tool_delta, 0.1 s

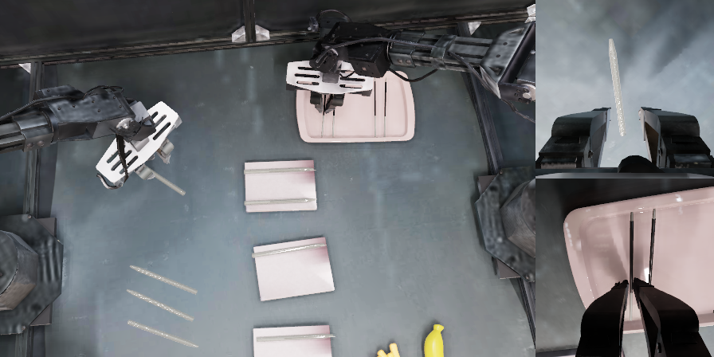R 97 923 457, 0 100 0, 99 0 -10, 2. L -208 881 324, 2 100 2, 64 -3 77, 28. Camera 937, -1 95 32, 100 1 0

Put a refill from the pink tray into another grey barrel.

R500500500500500500498 L507490508503501490501
